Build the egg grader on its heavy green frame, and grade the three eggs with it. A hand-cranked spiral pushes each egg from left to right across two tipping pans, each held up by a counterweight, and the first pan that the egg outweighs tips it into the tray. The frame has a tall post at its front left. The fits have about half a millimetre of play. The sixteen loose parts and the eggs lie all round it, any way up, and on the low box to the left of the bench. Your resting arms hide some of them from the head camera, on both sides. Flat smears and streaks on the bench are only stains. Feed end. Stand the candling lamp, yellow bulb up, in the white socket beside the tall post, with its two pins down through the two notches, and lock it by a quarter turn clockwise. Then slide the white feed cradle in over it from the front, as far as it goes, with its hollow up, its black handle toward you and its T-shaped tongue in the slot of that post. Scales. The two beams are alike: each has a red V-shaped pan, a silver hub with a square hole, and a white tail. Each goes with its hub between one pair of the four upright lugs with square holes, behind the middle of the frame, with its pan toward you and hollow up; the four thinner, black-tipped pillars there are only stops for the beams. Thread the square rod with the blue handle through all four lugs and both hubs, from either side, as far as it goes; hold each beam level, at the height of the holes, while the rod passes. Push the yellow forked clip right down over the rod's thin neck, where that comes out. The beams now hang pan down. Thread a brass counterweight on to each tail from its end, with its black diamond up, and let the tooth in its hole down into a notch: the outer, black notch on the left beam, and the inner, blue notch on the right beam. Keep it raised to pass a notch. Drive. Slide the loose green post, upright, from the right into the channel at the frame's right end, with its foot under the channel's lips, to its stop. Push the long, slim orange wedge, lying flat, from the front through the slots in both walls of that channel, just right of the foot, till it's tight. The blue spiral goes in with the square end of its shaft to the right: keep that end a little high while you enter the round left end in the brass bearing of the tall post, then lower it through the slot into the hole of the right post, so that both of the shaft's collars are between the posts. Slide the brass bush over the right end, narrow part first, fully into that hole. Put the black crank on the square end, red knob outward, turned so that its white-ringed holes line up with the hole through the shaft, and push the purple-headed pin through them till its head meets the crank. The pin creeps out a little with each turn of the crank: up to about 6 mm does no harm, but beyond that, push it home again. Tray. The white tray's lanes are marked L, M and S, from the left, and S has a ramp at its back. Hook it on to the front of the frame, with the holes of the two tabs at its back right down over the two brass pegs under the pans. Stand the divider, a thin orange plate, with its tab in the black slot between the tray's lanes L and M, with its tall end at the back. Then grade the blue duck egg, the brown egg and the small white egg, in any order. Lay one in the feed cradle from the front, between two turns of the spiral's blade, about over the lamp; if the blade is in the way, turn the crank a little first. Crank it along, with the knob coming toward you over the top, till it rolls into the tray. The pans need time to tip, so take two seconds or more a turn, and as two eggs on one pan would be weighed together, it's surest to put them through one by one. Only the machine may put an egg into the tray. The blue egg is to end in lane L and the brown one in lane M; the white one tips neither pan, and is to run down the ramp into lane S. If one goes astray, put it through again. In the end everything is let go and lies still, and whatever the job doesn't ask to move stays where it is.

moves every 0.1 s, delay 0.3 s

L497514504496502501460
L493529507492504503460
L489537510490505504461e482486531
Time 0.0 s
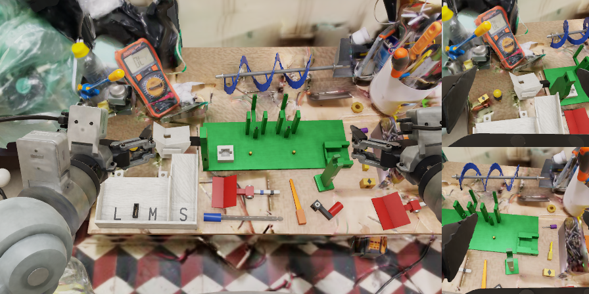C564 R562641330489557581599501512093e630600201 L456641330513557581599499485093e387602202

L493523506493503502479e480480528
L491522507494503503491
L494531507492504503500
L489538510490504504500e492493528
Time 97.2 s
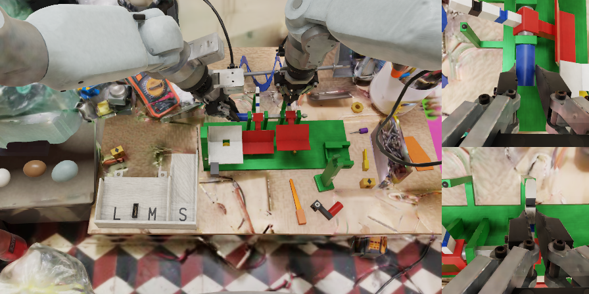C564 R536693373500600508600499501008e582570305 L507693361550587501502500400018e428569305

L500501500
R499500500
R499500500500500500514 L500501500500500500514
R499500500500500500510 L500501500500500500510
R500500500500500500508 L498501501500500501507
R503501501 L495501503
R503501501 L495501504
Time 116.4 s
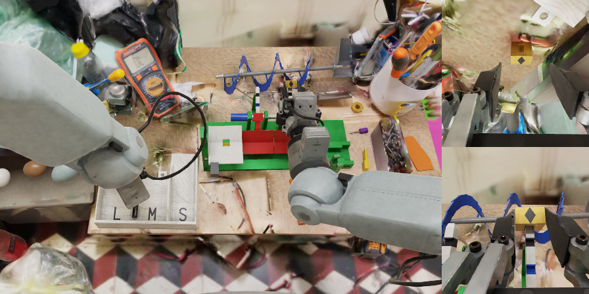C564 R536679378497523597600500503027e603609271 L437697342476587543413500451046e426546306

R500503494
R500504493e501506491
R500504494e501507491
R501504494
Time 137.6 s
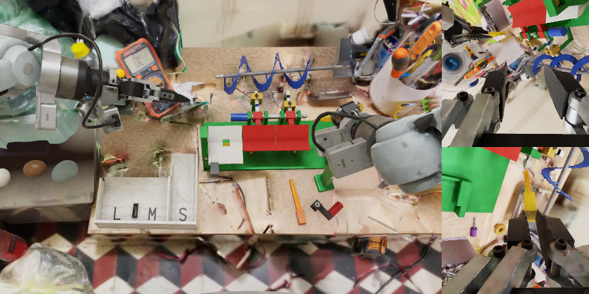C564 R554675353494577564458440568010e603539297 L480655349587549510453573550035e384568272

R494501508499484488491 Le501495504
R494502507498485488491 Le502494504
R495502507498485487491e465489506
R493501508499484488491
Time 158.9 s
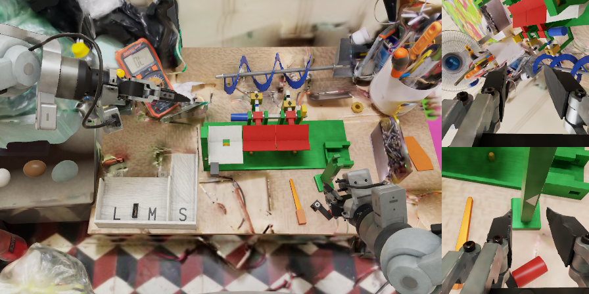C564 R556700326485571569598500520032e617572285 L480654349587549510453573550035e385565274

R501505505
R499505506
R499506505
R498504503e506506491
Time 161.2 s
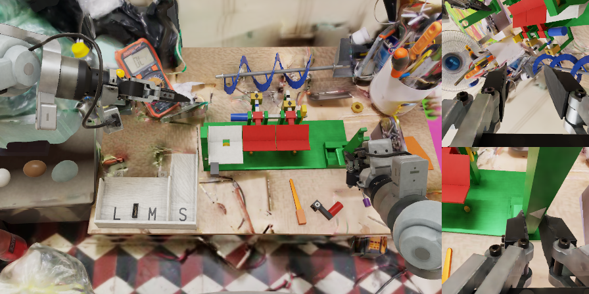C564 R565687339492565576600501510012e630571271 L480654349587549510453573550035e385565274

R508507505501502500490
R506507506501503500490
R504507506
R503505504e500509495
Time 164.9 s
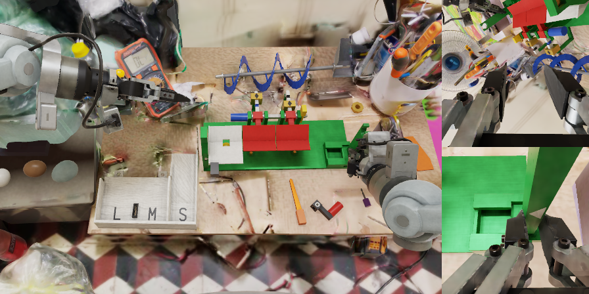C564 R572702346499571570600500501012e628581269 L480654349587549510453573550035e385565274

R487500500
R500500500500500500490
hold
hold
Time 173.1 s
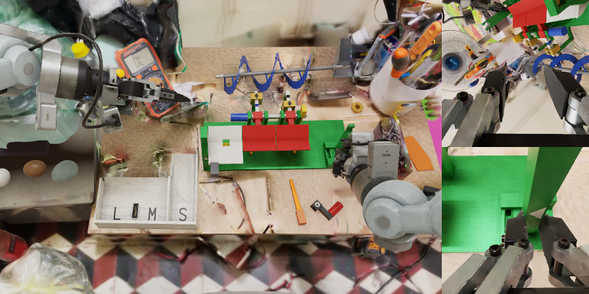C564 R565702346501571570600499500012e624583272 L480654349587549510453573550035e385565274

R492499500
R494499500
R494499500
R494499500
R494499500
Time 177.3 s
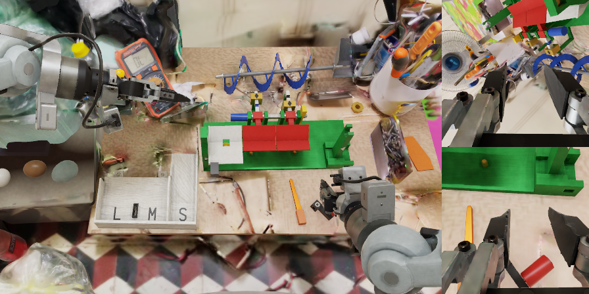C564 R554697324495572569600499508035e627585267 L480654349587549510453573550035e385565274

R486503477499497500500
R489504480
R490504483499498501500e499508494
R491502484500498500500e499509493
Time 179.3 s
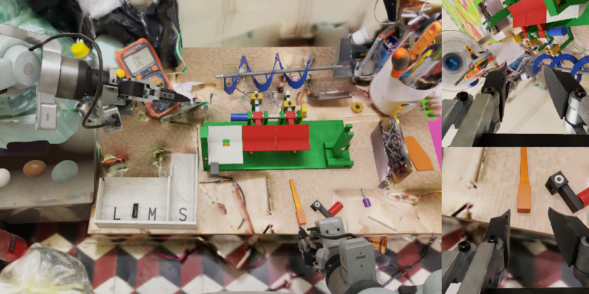C564 R541701301488575565599500517035e623594265 L480654349587549510453573550035e385565274

R498510509
R499509508
R499509507
R499508507
R499506504
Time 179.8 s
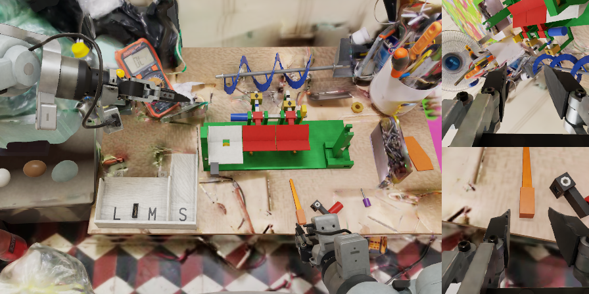C564 R540705304488575565598501517035e621595266 L480654349587549510453573550035e385565274

R499505504
R499506504
R499506505
R499506505
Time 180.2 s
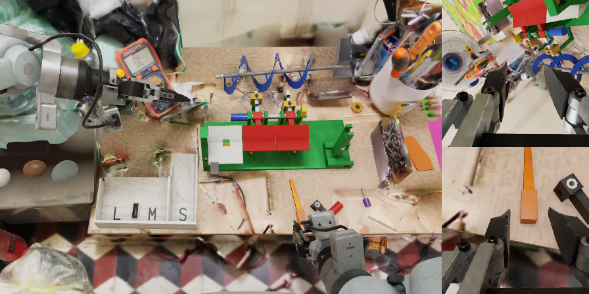C564 R540708306488575565599500517035e620597267 L480654349587549510453573550035e385565274

R500504504
R500502502500501500465
R500501500500501501465
R500500499500500501474
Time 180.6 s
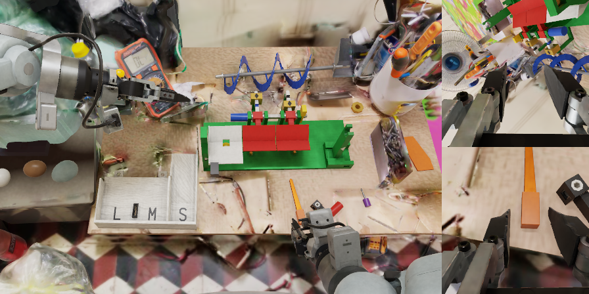C564 R540709308488575565599500517035e619597267 L480654349587549510453573550035e385565274

R501500500500500500485
R501500500500500500485
R500500500500500500485
hold
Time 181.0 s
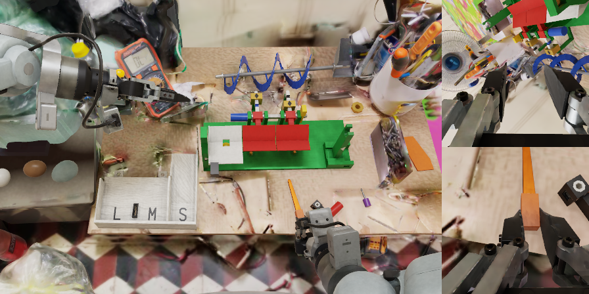C564 R540710308488575566599501517016e619597267 L480654349587549510453573550035e385565274

R504488500
R508475501500501500490
R520469504501502500490
R528470505502503500490
R536481505502503500490
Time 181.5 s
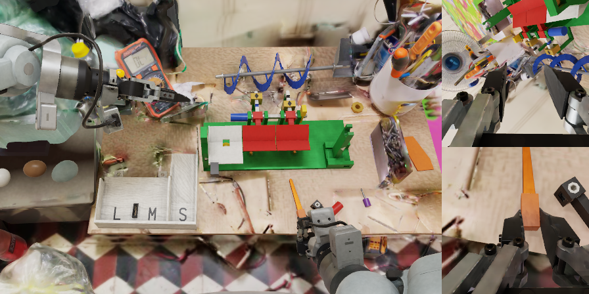C564 R542705308489575566599501516016e622594266 L480654349587549510453573550035e385565274

R535491505502503501490e523482476
R524497503e514491482
R520503503
R522506504501502500490
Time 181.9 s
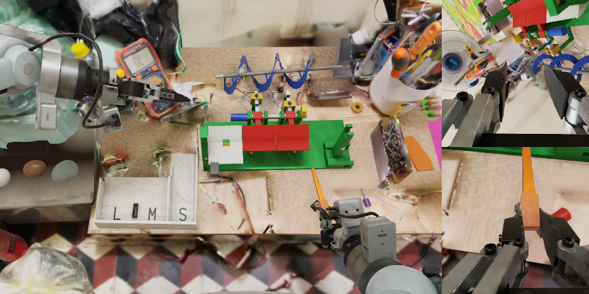C564 R554697311491573568599501513016e630586261 L480654349587549510453573550035e385565274

R528512505501503499490
R521515502501502500490
R513512501
R511510500
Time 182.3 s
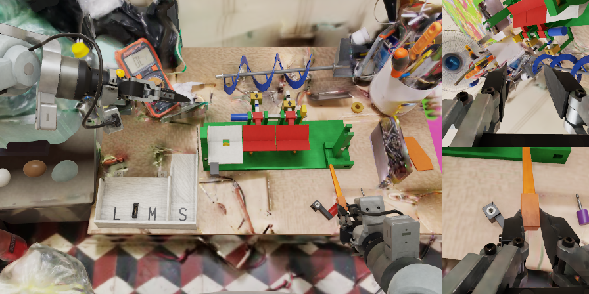C564 R562699312492572569599501510016e634584257 L480654349587549510453573550035e385565274

R509509501500501500490
R509510500
R506507500
R505506500500501500490e500505493
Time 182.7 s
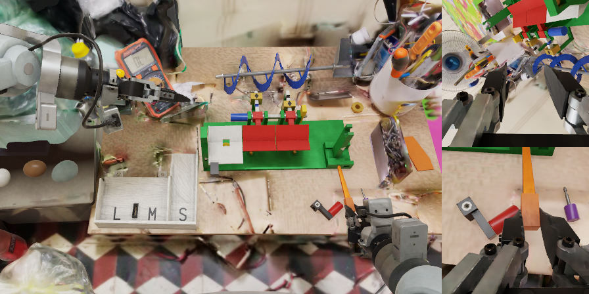C564 R566703313493571570600501509016e634584256 L480654349587549510453573550035e385565274

R505506501e501506493
R506506500
R507506501501501500490
R505505501
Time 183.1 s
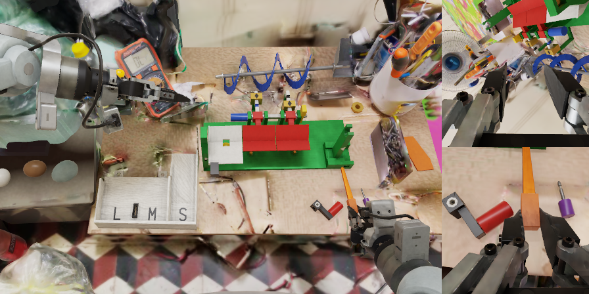C564 R568706313494571570600501508016e634585255 L480654349587549510453573550035e385565274

R502503500
hold
hold
hold
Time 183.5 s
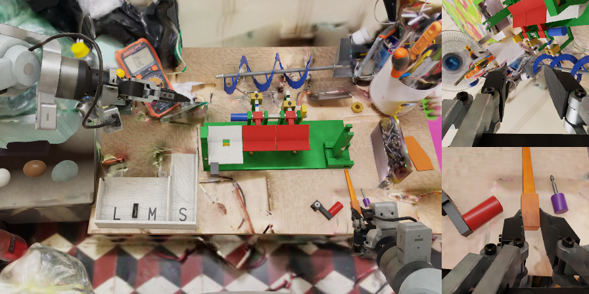C564 R570708313495571570600501507016e634587254 L480654349587549510453573550035e385565274

R499500503501503500490
R498500506502505500490
R497500505501504500490
R499501503
R501501503
R501500503e502502494
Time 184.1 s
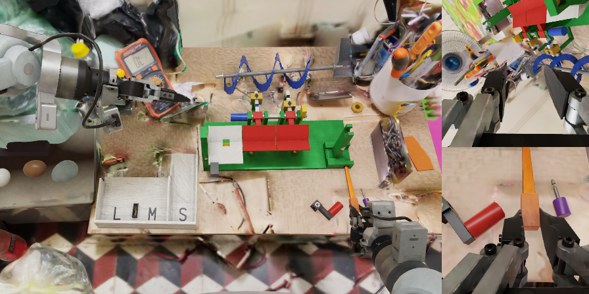C564 R569708315498570572600501503016e633588254 L480654349587549510453573550035e385565274

R500500504e502502493
R501499504
R501499504
R501499504
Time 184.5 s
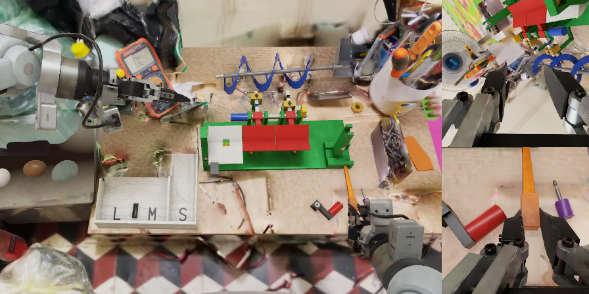C564 R569708315498570571600501502016e632589254 L480654349587549510453573550035e385565274

R501499503
R501499502
R501499502
R501499502
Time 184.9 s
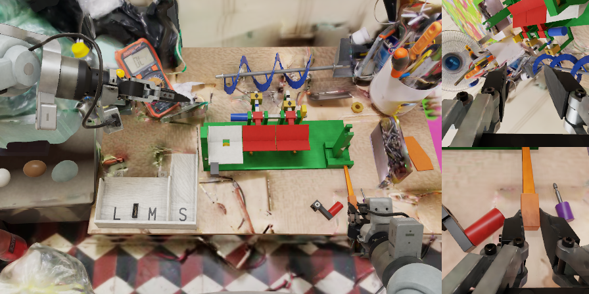C564 R569708316498570571600501502016e632590254 L480654349587549510453573550035e385565274

R501499502
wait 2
R500499504
R500500507
R499500506
R498500506
R498500506
R498500505
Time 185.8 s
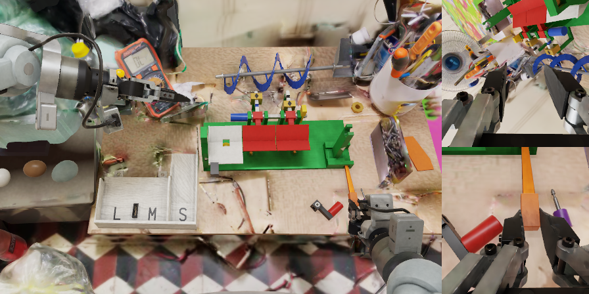C564 R570708318499570572600500502016e632589254 L480654349587549510453573550035e385565274

R498500505
R498501506
R498500506
R498500506
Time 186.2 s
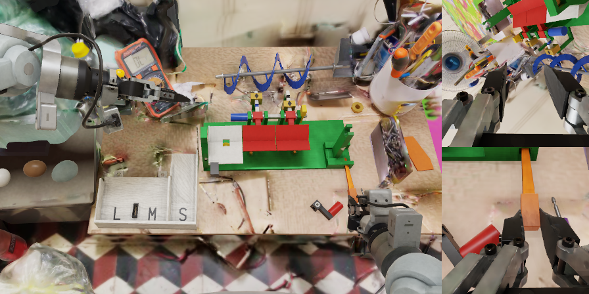C564 R570708320499570572600500502016e632589255 L480654349587549510453573550035e385565274

R498501506e500502497
R498501505e500503497
R499501504
R499501505
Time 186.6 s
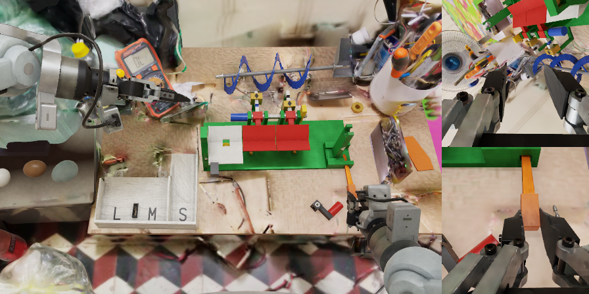C564 R570708323498570572600500502016e632589255 L480654349587549510453573550035e385565274

R499501505
R498501505
R498501505
R498501504
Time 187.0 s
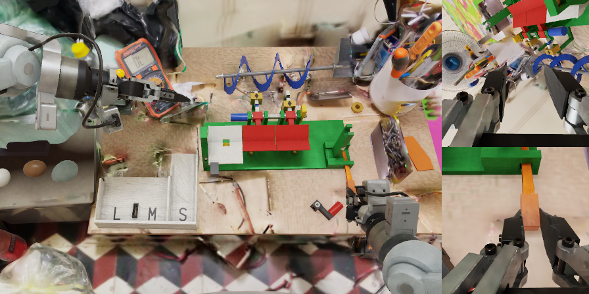C564 R570708326498570572600501502016e631590255 L480654349587549510453573550035e385565274

R498501505
R498501506
R498500505
R499501504
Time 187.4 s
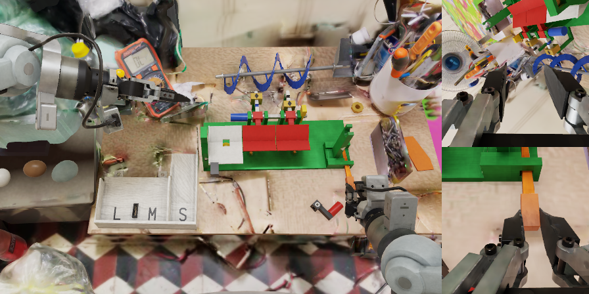C564 R570708328498570572600501502016e631590256 L480654349587549510453573550035e385565274

R498501505
R498501505
R498501505
R499500507
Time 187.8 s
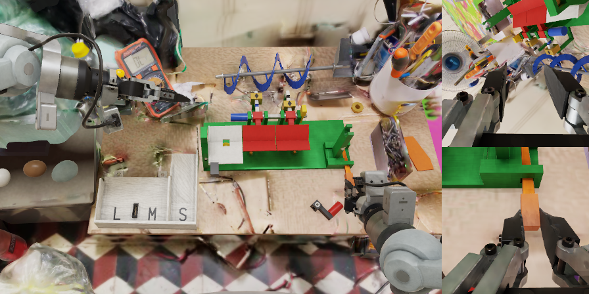C564 R569708330498570572600501502016e631590256 L480654349587549510453573550035e385565274

R500500500
R500500500
hold
hold
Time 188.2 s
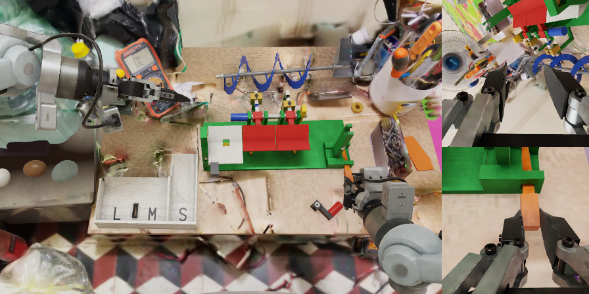C564 R569708332498570571600501502016e630590257 L480654349587549510453573550035e385565274

R500500499500500500514
R500500499500500500510
R500500499500500500508
hold
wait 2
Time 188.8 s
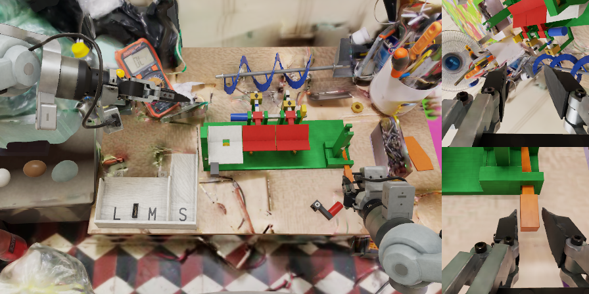C564 R570708332498570572600501502024e630590257 L480654349587549510453573550035e385565274

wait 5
R500501500500500500475
R499501500500500500475
R499501500500500500484
R499501500500500500485
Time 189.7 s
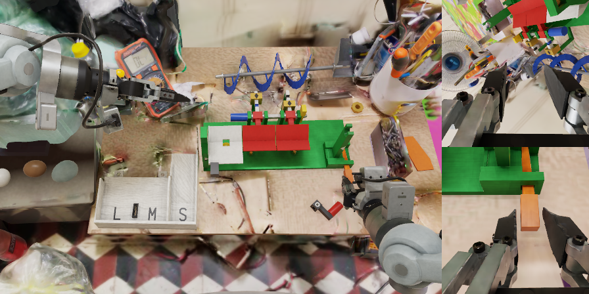C564 R569707332498570572600501502017e630590257 L480654349587549510453573550035e385565274

R499501500500500500485
R499501500500500500485
hold
R499500500
R498500500
R498500501
R497500501
R498500501
R499500501
R499499502
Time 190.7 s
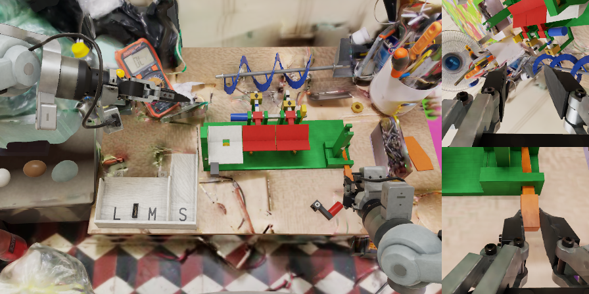C564 R569708332499569572600500501016e630590257 L480654349587549510453573550035e385565274

R500499502
R500499502
R500499503
R500499503
R500499502
R500499502
R500499502
R500499502
R500499502
R500499502
R500499502
R500498503
R500498503
R500498504
R500497504
R500497505
R500497505
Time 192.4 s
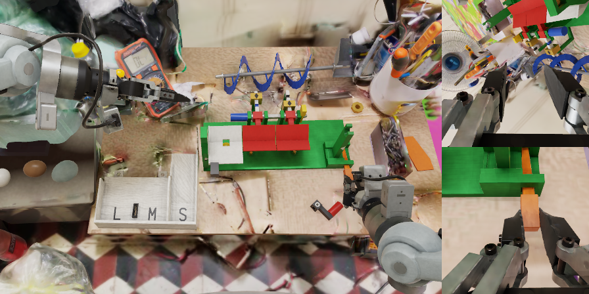C564 R569708332499570572600501501016e630590257 L480654349587549510453573550035e385565274

R500497505
R500497505
R500497505
R500497505
R500497505
R500497505
R500497505
R500497505
R500496505
R500496505
R500495506
R500495506
R500495506
R500495506
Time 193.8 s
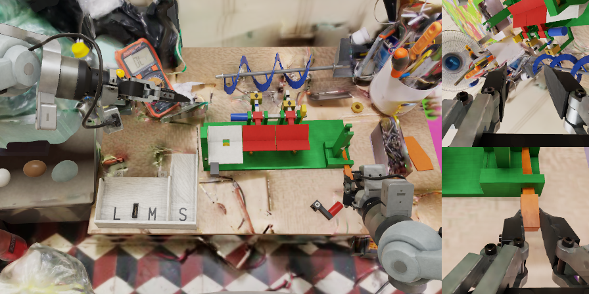C564 R569707332499570571600500502016e630590257 L480654349587549510453573550035e385565274

R500495506
R500495506
R500496505
R500496505
R500496504
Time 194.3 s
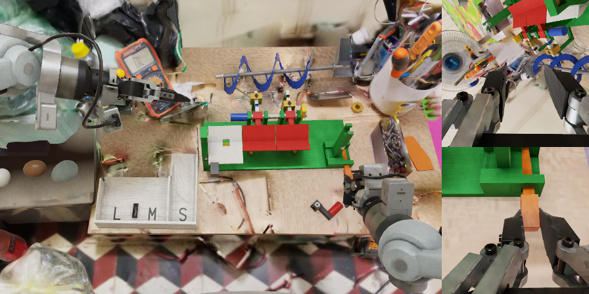C564 R569707332498571571600500502016e630590257 L480654349587549510453573550035e385565274

R500496504
R499499502500500500490
R499501500499500500490
R499502499
R499502499499500500514
R499502499499500500510
R499502499499500500508
R500505493
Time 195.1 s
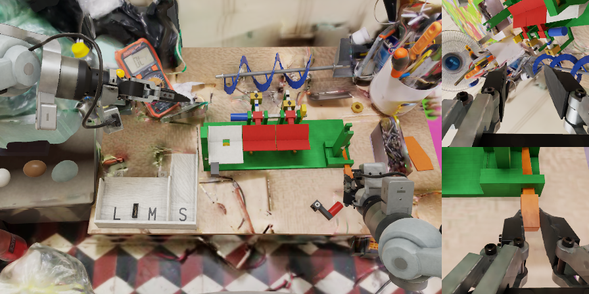C564 R569707333499571570600500502016e630589258 L480654349587549510453573550035e385565274

R500506492
R500506493
R500506493
R500506492
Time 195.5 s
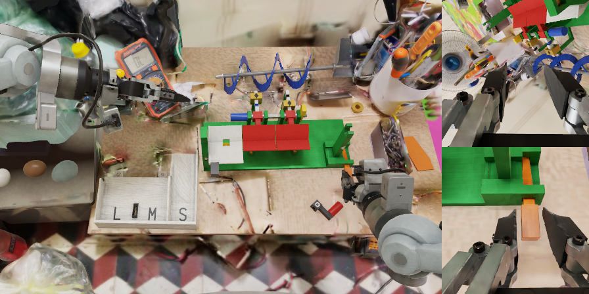C564 R569706334498571571600501501024e630589258 L480654349587549510453573550035e385565274

R500506492
R500506492
R500506492
R500506492
R500505493
R500504496
R500502498
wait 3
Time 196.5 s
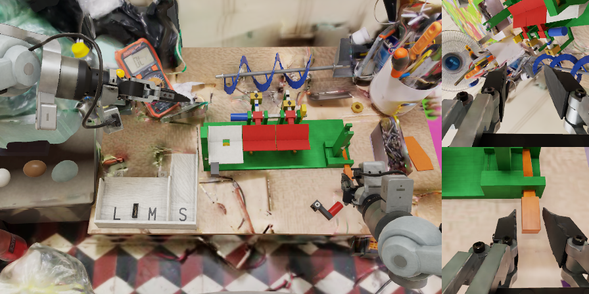C564 R569707333498571570600501502024e631589257 L480654349587549510453573550035e385565274

R500491488
R501481477
R499467480501494498506
R497458489502488495506
R499449498502485493500
R498446500502484492500
